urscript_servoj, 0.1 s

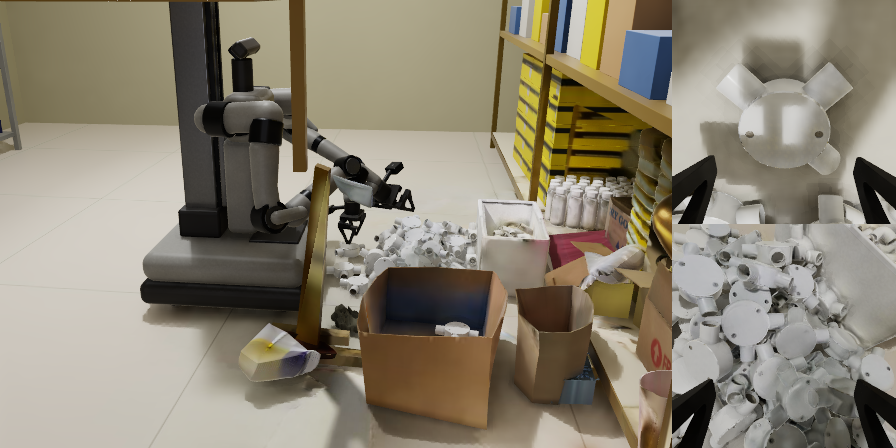R joints -2 20 -39 -132 -6 65 -14, 450 61 260, 58 51 -64, 75 -64 17, 89. L joints 3 68 -21 -117 -98 -64 -29, 280 289 67, 0 -1 -100, 19 98 -1, 88. Camera 462 -1811 885, -11 93 -34, 99 11 0
servoj([-0.0345, 0.3452, -0.6857, -2.3059, -0.1090, 1.1299, -0.2396]) # right
rq_move(3) # right
servoj([0.0457, 1.1934, -0.3738, -2.0404, -1.7160, -1.1115, -0.5145]) # left
rq_move(7) # left

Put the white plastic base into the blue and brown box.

servoj([0.0618, 1.1579, -0.3806, -2.0023, -1.7808, -1.1138, -0.4802]) # left
rq_move(3) # left
